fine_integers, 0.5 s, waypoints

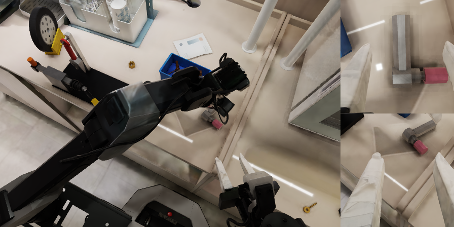R 299 -63 175, 73 58 -36, 62 -79 0, 42. L 485 19 78, 48 -16 -86, -32 -95 0, 66. Camera 145 13 695, 35 17 -92, 44 -90 0
29914,-6308,17507,-22010,-7585,-14999,4208,48456,1891,7823,29136,-4831,7857,6649

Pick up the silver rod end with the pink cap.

29908,-6281,17537,-21999,-7608,-14976,4262,48858,1908,2381,29260,-4493,7657,4157
